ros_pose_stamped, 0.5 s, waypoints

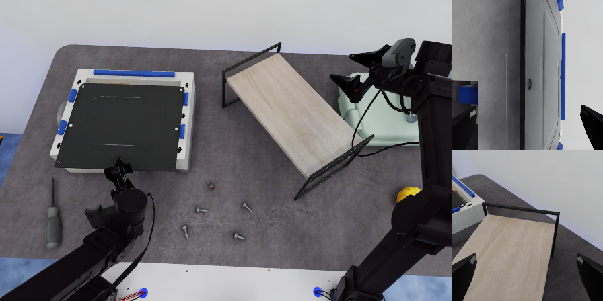R 507 -291 307, 62 70 -35, 74 -67 -3, 88. L 303 268 132, 90 32 -31, 32 1 95, 87. Camera -6 6 861, 45 -1 -89, 0 -100 1
right_pose: {position: {x: 0.5067, y: -0.2914, z: 0.3069}, orientation: {x: -0.754, y: -0.326, z: -0.516, w: 0.241}}
right_gripper: {position: 0.0878}
left_pose: {position: {x: 0.3034, y: 0.2677, z: 0.1319}, orientation: {x: 0.500, y: 0.636, z: 0.498, w: 0.313}}
left_gripper: {position: 0.0869}

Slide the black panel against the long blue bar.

right_pose: {position: {x: 0.5075, y: -0.2916, z: 0.3070}, orientation: {x: -0.753, y: -0.329, z: -0.518, w: 0.239}}
left_pose: {position: {x: 0.2647, y: 0.2819, z: 0.1230}, orientation: {x: 0.624, y: 0.665, z: 0.355, w: 0.207}}
left_gripper: {position: 0.0870}
